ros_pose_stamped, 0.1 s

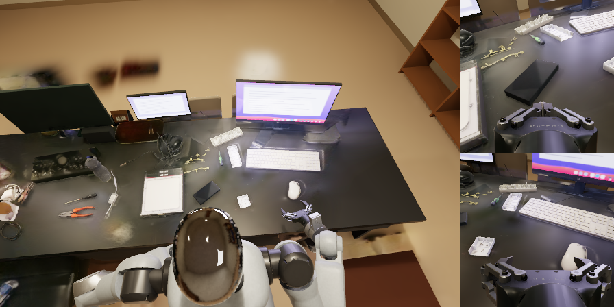R 302 -350 145, 79 19 -58, 25 -97 2, 102. L 362 80 40, 79 -24 -56, -38 -91 -15, 3. Camera -104 -43 1278, 54 -4 -84, -10 -99 -2
right_pose: {position: {x: 0.3022, y: -0.3502, z: 0.1448}, orientation: {x: -0.882, y: -0.115, z: -0.455, w: 0.048}}
right_gripper: {position: 0.1018}
left_pose: {position: {x: 0.3624, y: 0.0799, z: 0.0397}, orientation: {x: 0.859, y: -0.207, z: 0.468, w: 0.027}}
left_gripper: {position: 0.0035}

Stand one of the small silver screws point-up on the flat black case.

left_pose: {position: {x: 0.3649, y: 0.0811, z: 0.0545}, orientation: {x: 0.791, y: -0.269, z: 0.549, w: 0.000}}
left_gripper: {position: 0.0017}
